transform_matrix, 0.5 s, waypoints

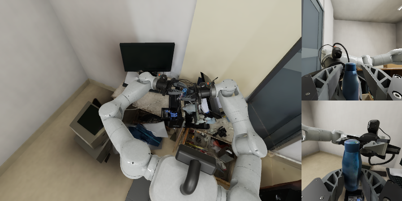R 441 127 360, -42 88 -20, 90 43 -1, 28. L 439 129 417, -10 -97 24, -99 10 1, 39. Camera -104 84 1028, 53 24 -81, 42 -91 0
right matrix: -0.080 0.903 -0.422 0.441 0.187 0.430 0.883 0.127 0.979 -0.008 -0.203 0.360; gripper: 0.028
left matrix: 0.033 -0.995 -0.096 0.439 0.239 0.101 -0.966 0.129 0.971 0.009 0.241 0.417; gripper: 0.039

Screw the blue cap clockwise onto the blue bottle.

right matrix: -0.074 0.921 -0.382 0.432 0.190 0.389 0.901 0.112 0.979 -0.006 -0.204 0.360; gripper: 0.000
left matrix: 0.030 -0.995 -0.092 0.438 0.242 0.097 -0.965 0.140 0.970 0.007 0.244 0.427; gripper: 0.040
